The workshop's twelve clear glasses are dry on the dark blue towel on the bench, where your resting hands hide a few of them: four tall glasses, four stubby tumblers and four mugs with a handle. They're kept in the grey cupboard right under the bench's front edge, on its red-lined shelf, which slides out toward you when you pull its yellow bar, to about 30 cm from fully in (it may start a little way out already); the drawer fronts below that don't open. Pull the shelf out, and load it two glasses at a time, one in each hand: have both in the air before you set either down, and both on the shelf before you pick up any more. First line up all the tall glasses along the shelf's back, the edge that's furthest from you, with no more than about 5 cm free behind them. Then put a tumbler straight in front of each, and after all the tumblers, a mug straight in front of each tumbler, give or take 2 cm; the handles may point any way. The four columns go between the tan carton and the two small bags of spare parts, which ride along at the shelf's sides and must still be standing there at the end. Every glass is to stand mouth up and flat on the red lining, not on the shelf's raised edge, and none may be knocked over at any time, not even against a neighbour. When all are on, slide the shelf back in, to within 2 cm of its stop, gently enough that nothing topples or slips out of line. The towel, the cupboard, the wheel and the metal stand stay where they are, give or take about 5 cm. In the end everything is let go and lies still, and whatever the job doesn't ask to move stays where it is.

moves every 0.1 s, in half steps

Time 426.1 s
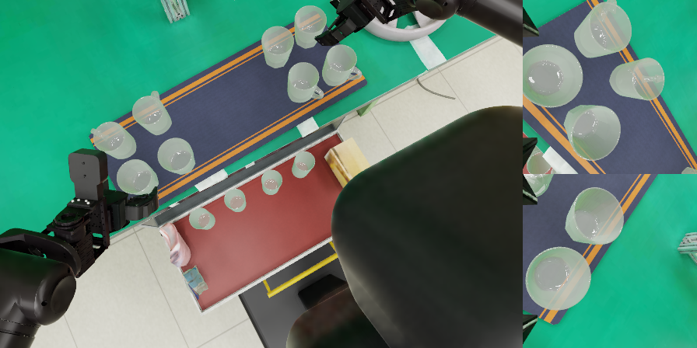C578 R538681379447582522537499593099e627613316 L434682280506582557600500491099e425591176

R491498525499498502500 L484496512
R491498520 L486496508
R497498514 L490498506
R496498511 L493500505
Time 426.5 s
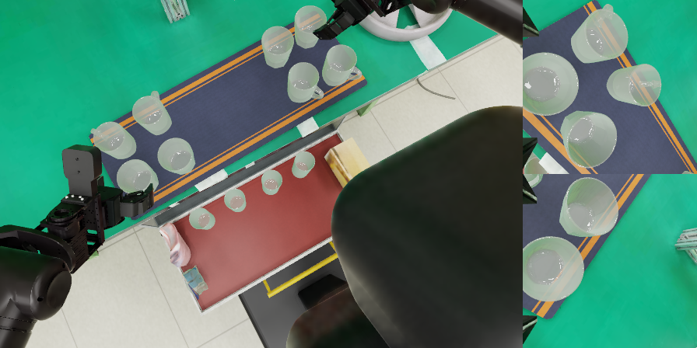C578 R537681383447582521536500593099e624613317 L432682282506582557600500491099e425592177

R495498513 L494500503499502502500
R494498515 L493498505
R494498515 L493498505
R495498509 L494498503
